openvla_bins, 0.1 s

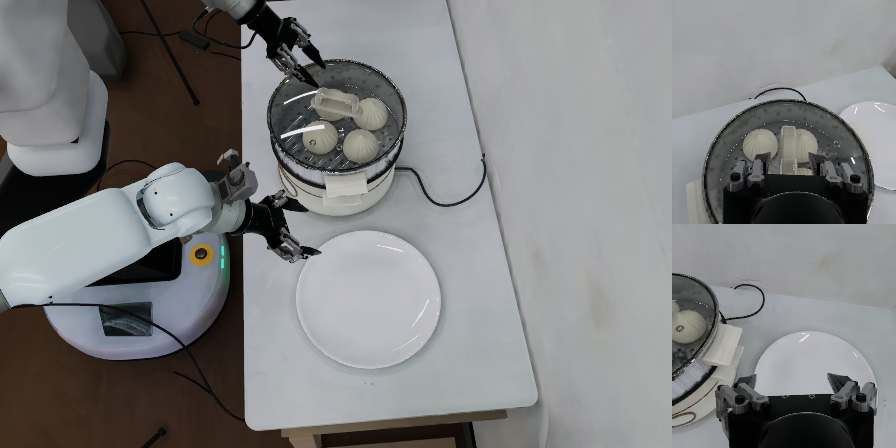R -43 14 1027, 64 16 75, 29 86 -43, 89. L -36 -295 1115, 64 50 58, -28 86 -43, 50. Camera 1190, 0 -45 -89

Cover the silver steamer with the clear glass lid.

128 128 128 128 128 128 255 126 126 126 128 128 128 142
